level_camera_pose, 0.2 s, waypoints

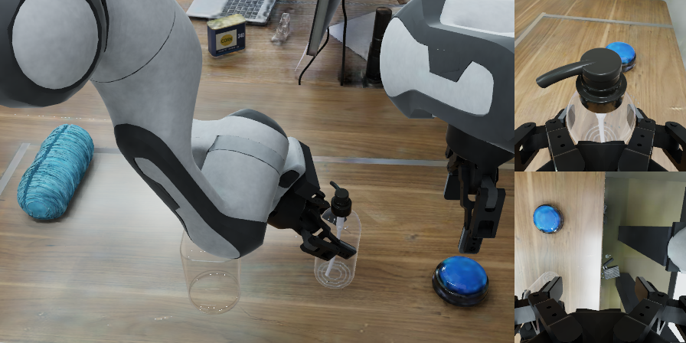R 237 534 524, 0 100 -5, -5 -5 -100, 85. L 131 730 685, 76 64 9, 11 0 -99, 60. Camera 828, 0 66 75, 100 0 0
R559634381500600495495495400085 L533682421576564509511500401060

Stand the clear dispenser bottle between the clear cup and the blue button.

L533683421576564508510500401085
